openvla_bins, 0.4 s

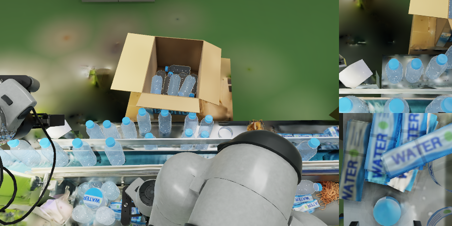R -79 377 928, -11 49 87, -4 -87 49, 51. L -329 17 635, 0 -1 100, 100 0 0, 89. Camera 1068, 0 -49 -87

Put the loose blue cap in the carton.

128 128 128 128 128 128 147 128 128 128 128 128 128 253
